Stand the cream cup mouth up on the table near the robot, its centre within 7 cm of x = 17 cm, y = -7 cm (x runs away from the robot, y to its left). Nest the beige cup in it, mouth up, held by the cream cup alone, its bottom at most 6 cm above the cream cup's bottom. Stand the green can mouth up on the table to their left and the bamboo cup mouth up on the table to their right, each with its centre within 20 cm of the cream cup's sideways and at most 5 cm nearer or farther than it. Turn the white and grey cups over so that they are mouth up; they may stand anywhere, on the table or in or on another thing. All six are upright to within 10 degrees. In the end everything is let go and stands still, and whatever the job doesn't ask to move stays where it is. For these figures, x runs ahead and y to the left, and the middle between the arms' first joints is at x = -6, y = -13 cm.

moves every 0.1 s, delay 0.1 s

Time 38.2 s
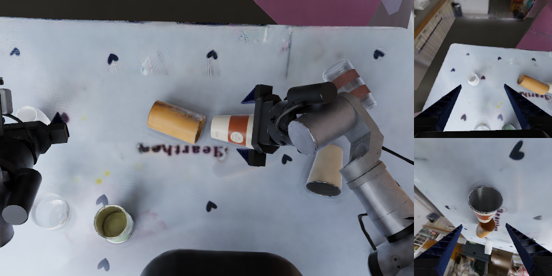C573 R519759337463589527490525404102e581696261 L415723331492567574599500510103e376641245

hold
R500507501
R500514502
R499526503
R498534506
R498532506
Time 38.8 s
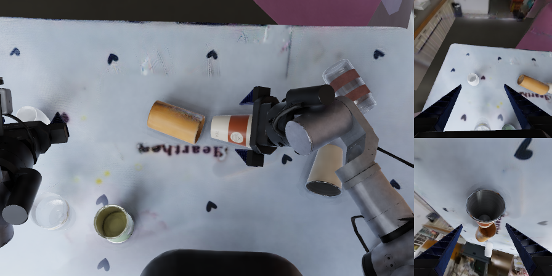C573 R518766338462588528490526404102e579697261 L415723331492567574599500510103e376641245

R498525506
R499515505
R499509502
R499503502500500500460
R499501501500500500460
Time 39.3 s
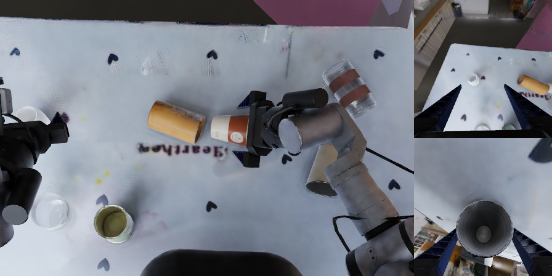C573 R518775340463589527490525404096e574699262 L415723331492567574599500510103e376641245

R499500501500500500460
R499500501500500500460
R500500500500500500460
R500500500500500500460
hold
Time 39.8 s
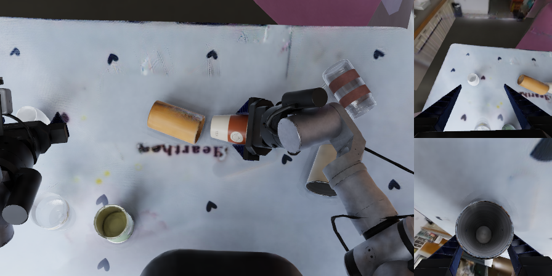C573 R517776340463589527490525404073e573699262 L415723331492567574599500510103e376641245

R500497500501499500490
R500493500502498499490
R500486499508490496490
R499480497513484494490
R498478488516481493490
R496479481517479492490
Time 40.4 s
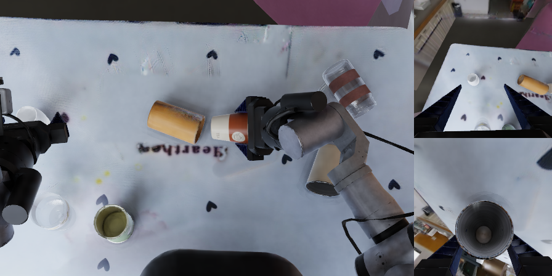C573 R518770339464587533507538408073e578698260 L415723331492567574599500510103e376641245

R495484474517479492490
R494487472517479492490
R494491469517479492490
R493492469517479493490e518503474
R493495468516479493490e515503474
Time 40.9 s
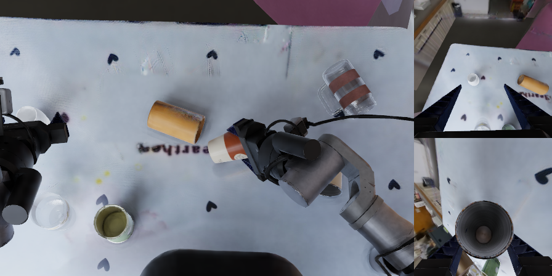C573 R516763325463580546549560437073e590698248 L415723331492567574599500510103e376641245

R493496469516480492490
R491496470517479492490
R488495469517479493490
R486495470516479493490
R483496471516479492490
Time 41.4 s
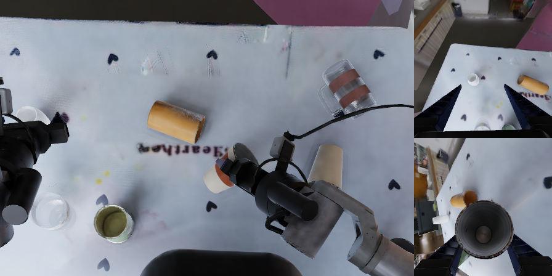C573 R511761311456571554575563479073e596698238 L415723331492567574599500510103e376641245

R481496474516480492490
R479496474516480493490
R478495476516479493490
R477496477516479492490
R475495480517479492490e494506497
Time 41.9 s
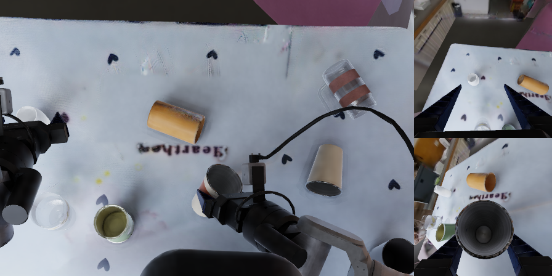C573 R502759301447563556583551522073e597699235 L415723331492567574599500510103e376641245

R472495482517479493490e492507499
R472498482516480493490
R473500482516480492490
R475504484516480492490
R476508485517479492490
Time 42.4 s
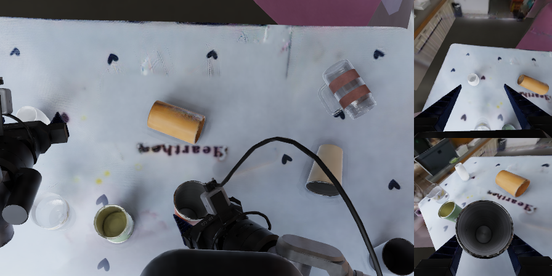C573 R488758292436556552573525563073e594701236 L415723331492567574599500510103e376641245

R483514489516480493490
R488517492515482493490
R496517497509489495490
R497514498504495498490
R500509501
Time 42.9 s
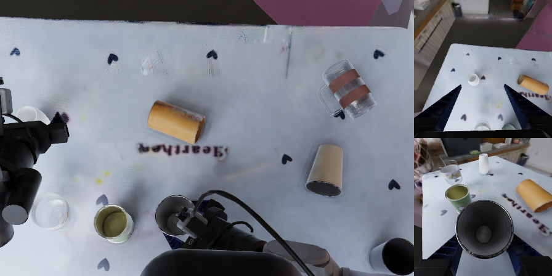C573 R482766289428553545553500585073e591702240 L415723331492567574599500510103e376641245

R500506499
R500503500
hold
hold
hold
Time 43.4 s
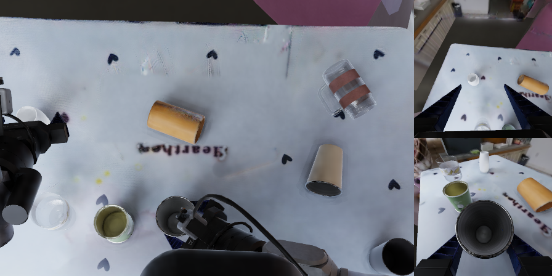C573 R482767288428553545553500585073e591702240 L415723331492567574599500510103e376641245

R500499500500500500532
R500499500500500500532
R500499500500500500527
R500499500500500500507
R501495499
